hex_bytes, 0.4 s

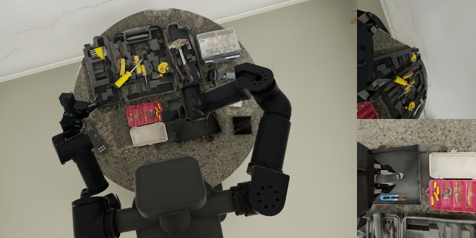R 54 1204 106, -1 100 -1, -22 1 97, 25. L -407 1126 196, 9 59 80, 99 -2 -10, 107. Camera 1270, 0 100 7, 100 0 0

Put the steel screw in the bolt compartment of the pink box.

7697D483D7EB7E9748C1B800800800800800800000
